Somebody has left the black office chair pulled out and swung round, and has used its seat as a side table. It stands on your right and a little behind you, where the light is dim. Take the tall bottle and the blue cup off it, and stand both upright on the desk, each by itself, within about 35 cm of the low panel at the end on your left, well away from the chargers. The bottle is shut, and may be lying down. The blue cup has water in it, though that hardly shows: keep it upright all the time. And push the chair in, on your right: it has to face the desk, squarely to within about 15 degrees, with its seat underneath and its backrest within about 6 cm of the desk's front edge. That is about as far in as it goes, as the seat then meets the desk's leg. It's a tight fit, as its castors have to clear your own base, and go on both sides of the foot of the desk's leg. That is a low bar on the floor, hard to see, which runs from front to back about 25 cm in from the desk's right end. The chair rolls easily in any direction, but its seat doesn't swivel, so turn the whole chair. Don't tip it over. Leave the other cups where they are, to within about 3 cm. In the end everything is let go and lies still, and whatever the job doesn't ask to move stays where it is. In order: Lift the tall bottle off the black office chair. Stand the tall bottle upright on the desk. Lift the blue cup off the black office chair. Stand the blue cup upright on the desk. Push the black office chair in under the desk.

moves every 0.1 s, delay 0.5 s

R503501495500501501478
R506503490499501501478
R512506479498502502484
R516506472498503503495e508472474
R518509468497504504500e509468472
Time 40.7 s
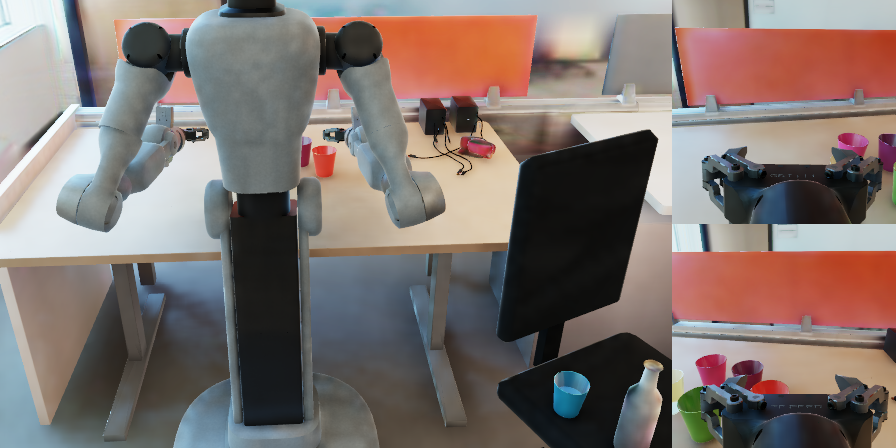C529 R501680723480526594598499521103e536658562 L392678719506521598600503493102e373657554

R517509468497503503500
R518509467498503503500
R512505479499502502500
R512507479498503502500
R515506474498503504500e506471484
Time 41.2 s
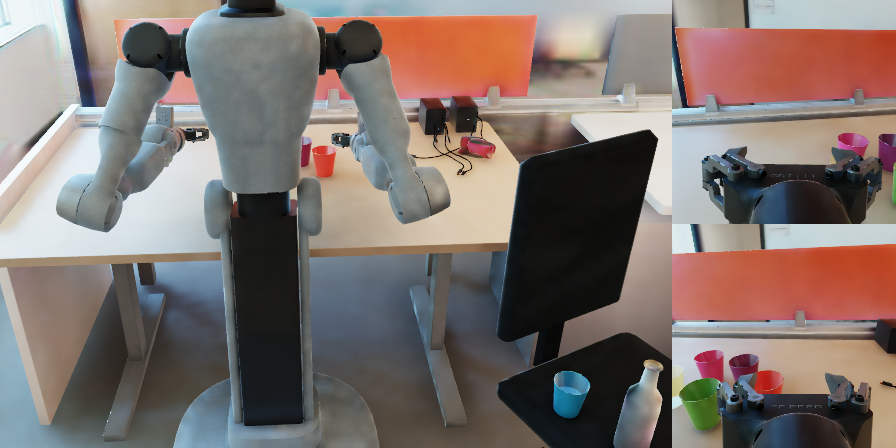C529 R507682713483527595598504517081e537650554 L392678719506521598600503493102e373657554

R518510468497504504500e507464482
R513508477497502501500
R513508476497502502500
R516507472498503503500
R519511467497504503500
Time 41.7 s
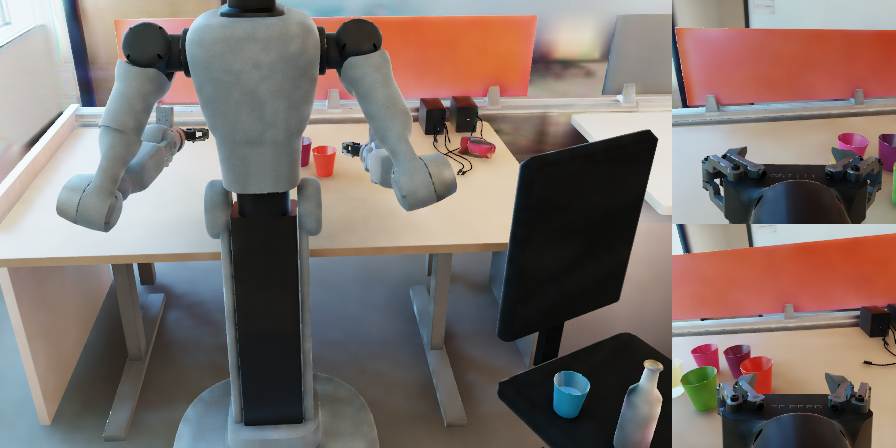C529 R515685700486529595599511512081e538637544 L392678719506521598600503493102e373657554

R514509477498503502500e505476493
R514508477498503502500e508475495
R515508472497503503500
R518511466496503504500
R514508476498502502500
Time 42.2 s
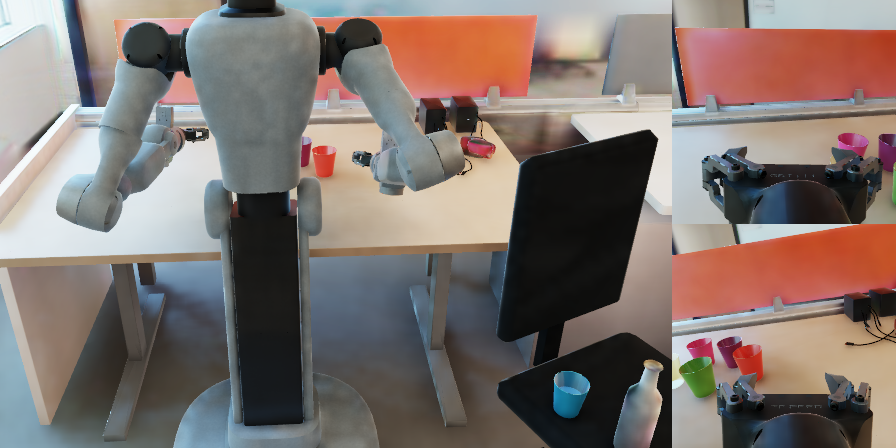C529 R523688687489531594599516507081e539623538 L392678719506521598600503493102e373657554

R515509476498503502500
R516508472498504503500
R519511466496504503500e504473498
R514508476497503502500e507480500
R513508476498502502500
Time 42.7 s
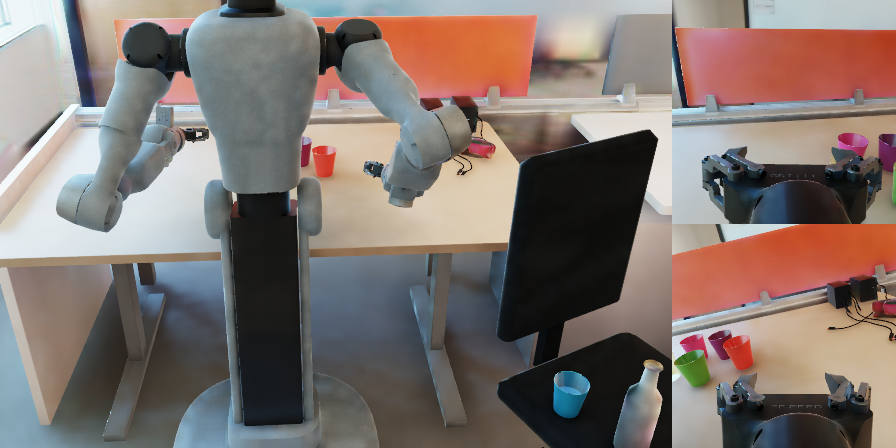C529 R530691675491534594598521501081e540610534 L392678719506521598600503493102e373657554

R515507472498503503500
R520511465496504502500
R514507476497503502500e488490496
R513507476497504501500e484492495
R517506471498506501500
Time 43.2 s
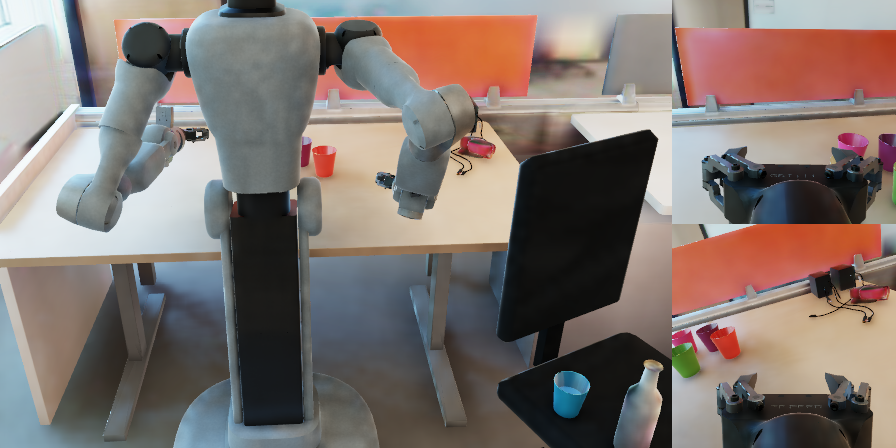C529 R537693663494536593596526496081e539601533 L392678719506521598600503493102e373657554

R519509465497507501500
R513508475497505501500
R512506475497505501500
R514506471497507500500e482491496
R518509464496509500500e478491496
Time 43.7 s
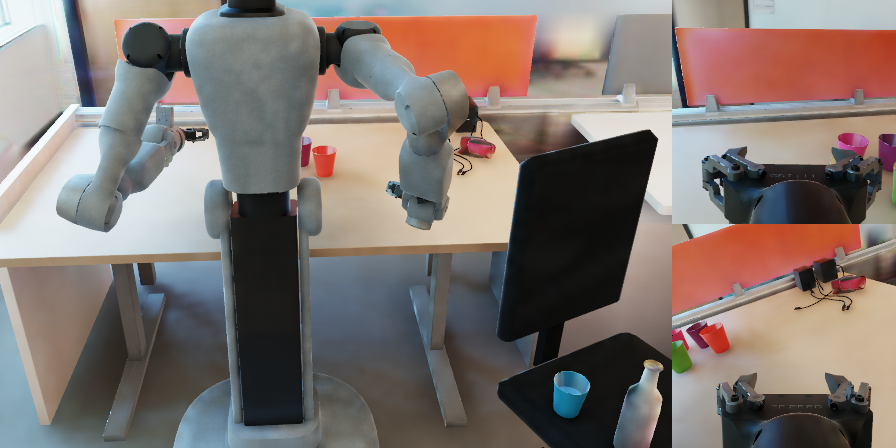C529 R545697650499540592595529488081e535594531 L392678719506521598600503493102e373657554

R513506475497506500500
R512505475497506500500
R514505471497508500500
R516508464495509500500
R511506475497506500500
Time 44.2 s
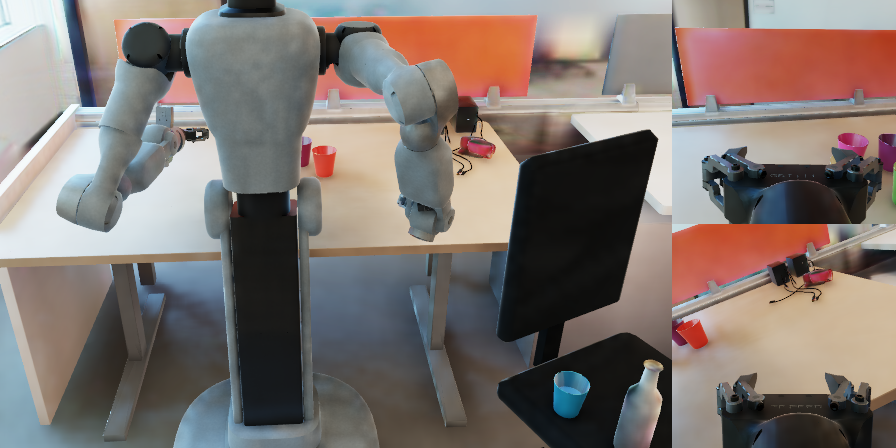C529 R553700636510544589592530475081e530589530 L392678719506521598600503493102e373657554

R511505475497506500500
R513507470497508500500
R515508464496509499500
R510506474497506500500
R511505475497507500500
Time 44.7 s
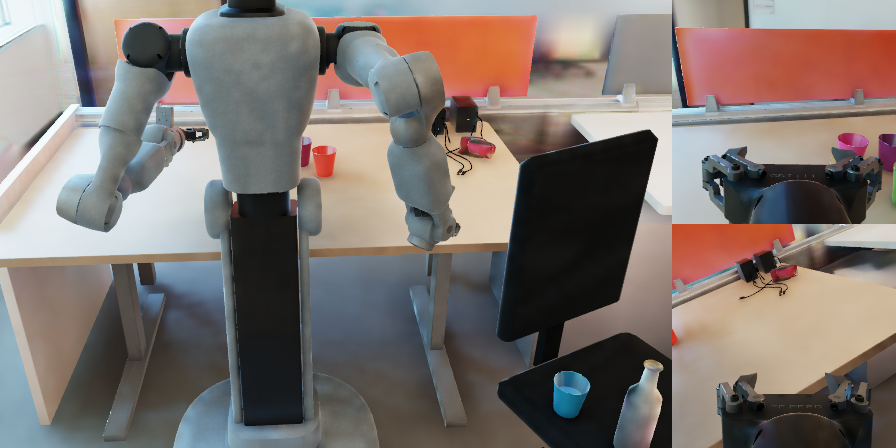C529 R560703623520549585589528463081e524586529 L392678719506521598600503493102e373657554

R513506470496508500500
R515508464495509500500
R511506474497506500500
R511505475497506500500
R514506470497508500500
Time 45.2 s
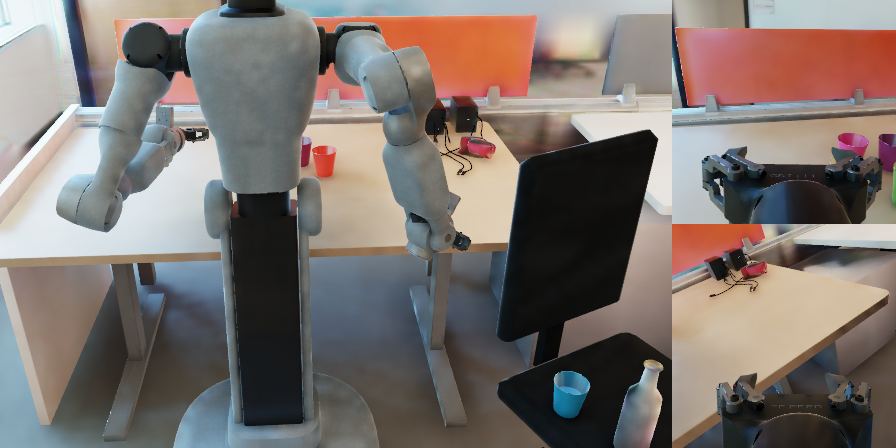C529 R567705611530553579584525451081e520584528 L392678719506521598600503493102e373657554

R516507464496509500500e500497500
R511505474497506500500e503497501
R510505475497506500500
R514506470496508500500
R516508464496509499500
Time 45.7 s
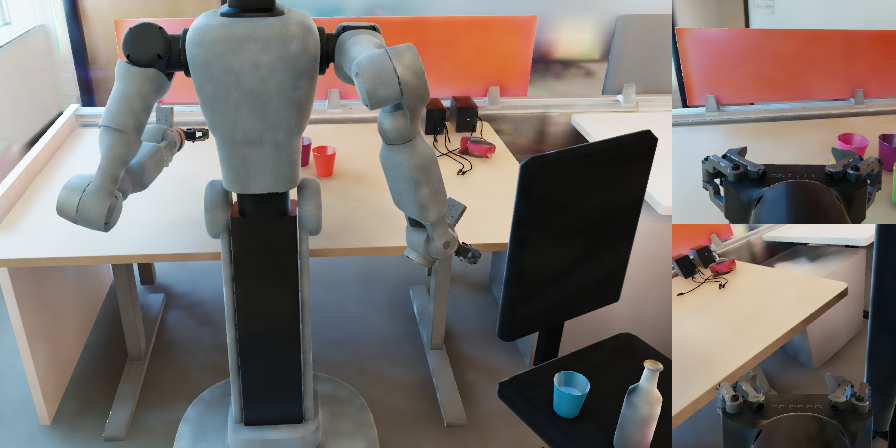C529 R574708597540557572576522439081e517582528 L392678719506521598600503493102e373657554

R511505475497506499500
R513504476497507500500e503500500
R518504473498509500500e505500500
R519505467497509499500
R512505477497506499500
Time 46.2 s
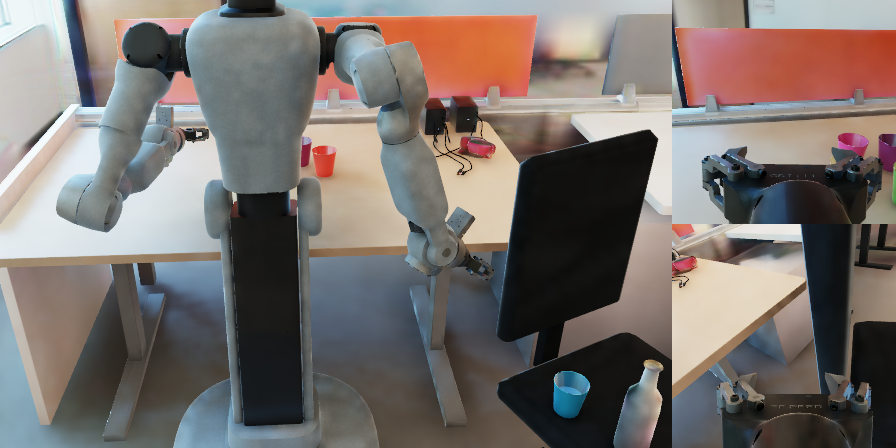C529 R582711582550561562568518429081e517582528 L392678719506521598600503493102e373657554

R515504479498507499500
R520503474498509499500
R523503469498510499500e506503500
R516502479498507499500e507501500
R516503481498506499500
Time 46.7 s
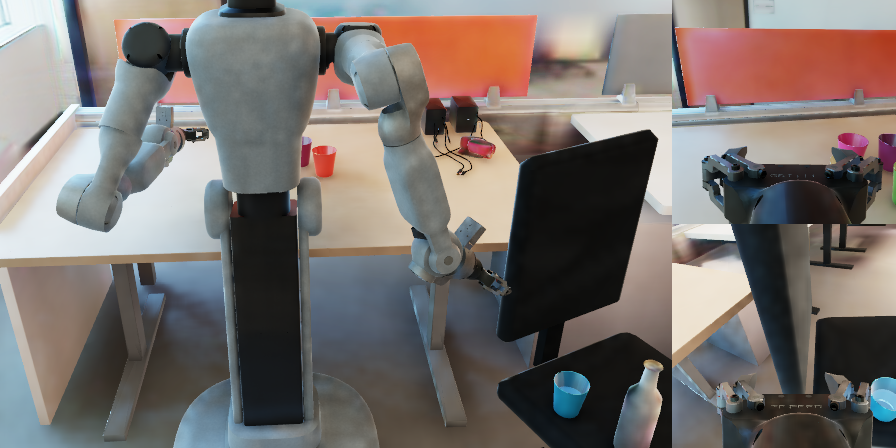C529 R589713570558562552558514420081e517583528 L392678719506521598600503493102e373657554

R520503476499508499500
R525503471498510499500
R518502480498507499500
R518501481499506499500
R522502475499509499500e510506501
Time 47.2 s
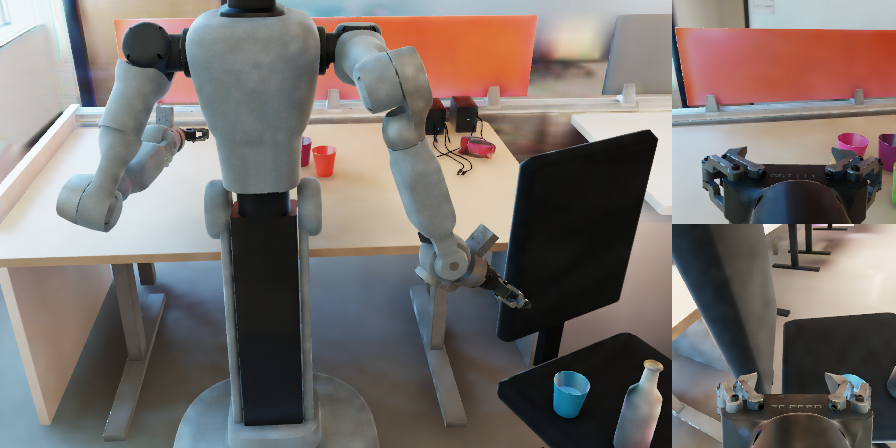C529 R599714559566563542546511412081e518585528 L392678719506521598600503493102e373657554

R526502471498510498500e512506501
R517503482498506499500
R516503481498506499500
R521502475499509499500
R525502472498510498500
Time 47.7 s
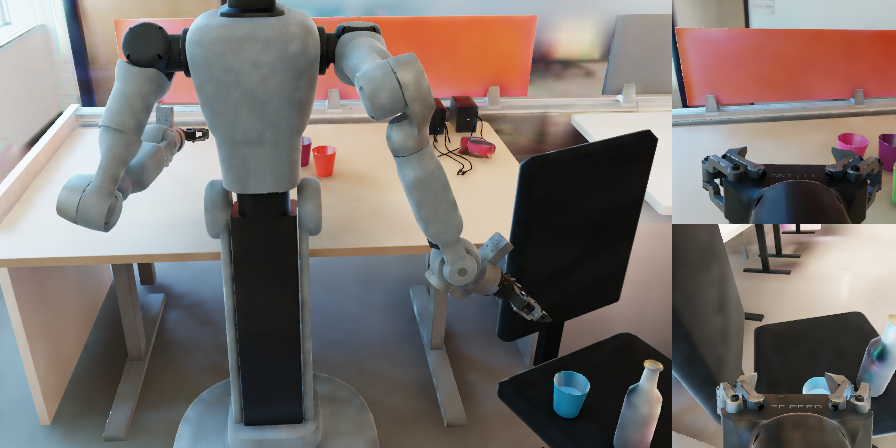C529 R611715547573562529532508405081e520588528 L392678719506521598600503493102e373657554

R518501481498506499500
R518502482499506499500
R522502475499509499500
R522502475499509499500e515507503
R516501483499506499500e514504503
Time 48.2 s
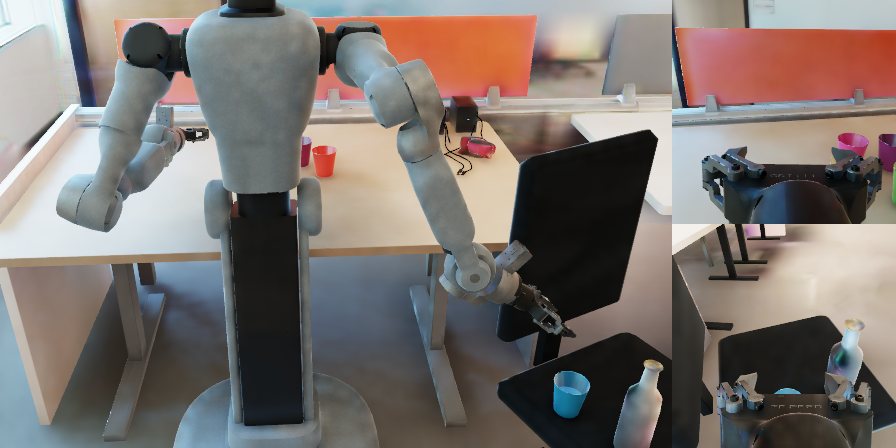C529 R621717535578561516518504402081e524591528 L392678719506521598600503493102e373657554

R512502486498504499500
R510503485499505499500
R510502487499505499500
R509501490499504500500
R508500493
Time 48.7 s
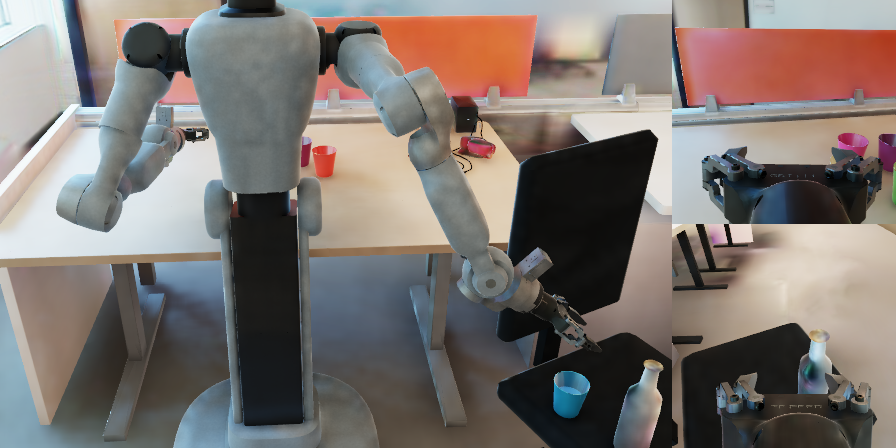C529 R632717526580560506505502400081e528595529 L392678719506521598600503493102e373657554

R506500494500502499500
R505500494
R505501494500502500500e509499502
R505500493499503500500e511498502
R505501495
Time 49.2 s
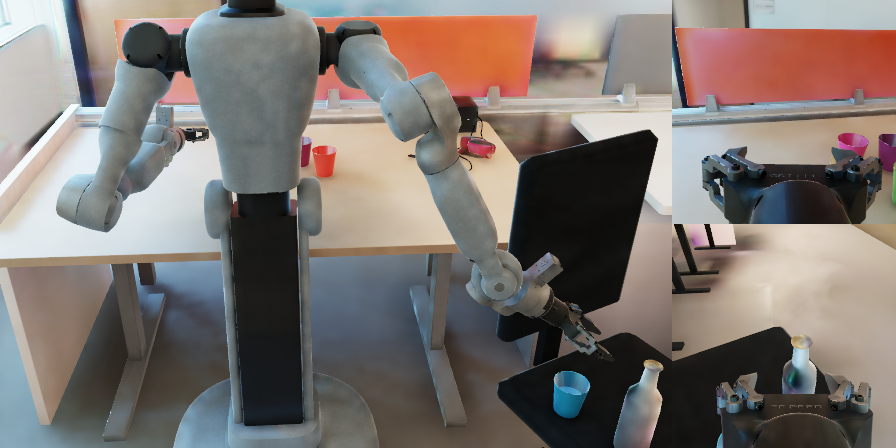C529 R636718520580559499499501400081e531597530 L392678719506521598600503493102e373657554

R502501496
R500501497
hold
hold
hold
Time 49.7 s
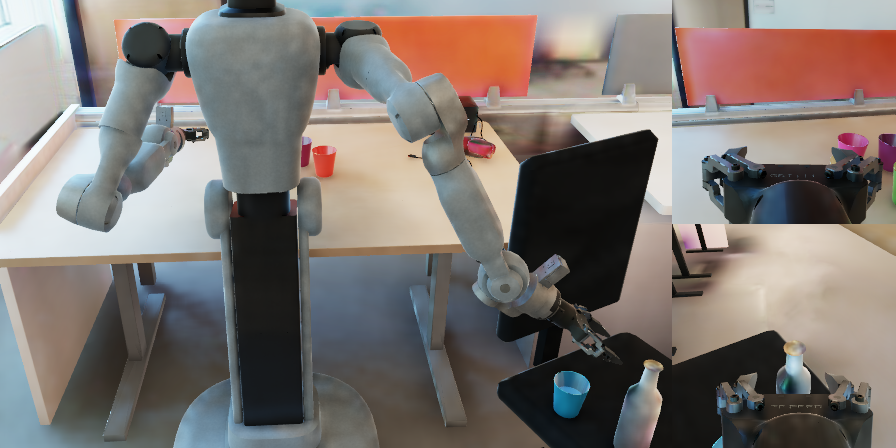C529 R639718518581559496495500400081e533597531 L392678719506521598600503493102e373657554

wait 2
R507506499500501500500
R514512498
R523518497500502501500
R527521495500503501500
R527519496
R515510497500502500500
R512507495
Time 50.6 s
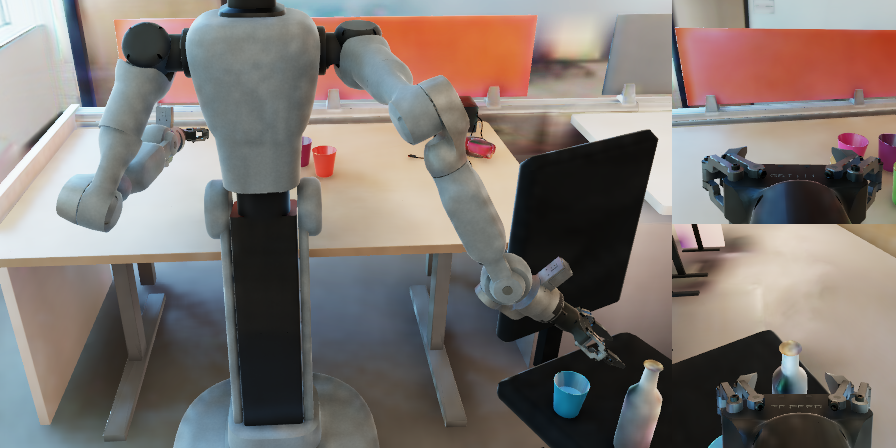C529 R641721517581559495494500400081e536601532 L392678719506521598600503493102e373657554

R514509496
R515509498
R512507498
R508506496
R506504498
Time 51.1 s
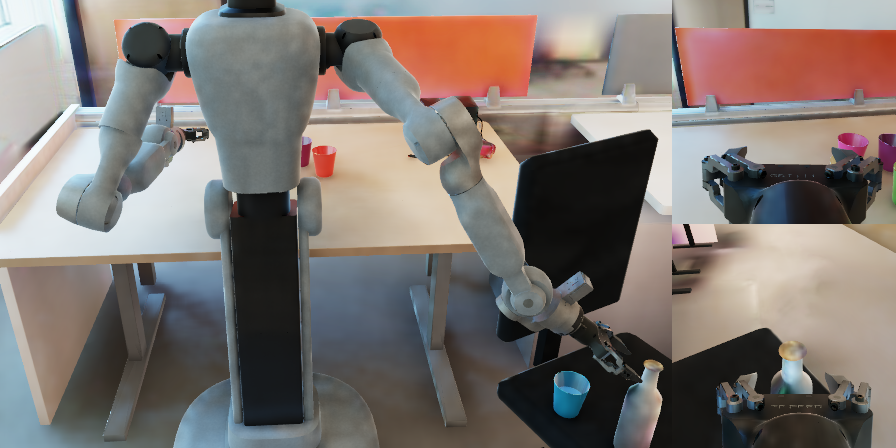C529 R651729515579560493490500400081e542611535 L392678719506521598600503493102e373657554

R505504499
R506504499
R506504499
R506504498
R504503498
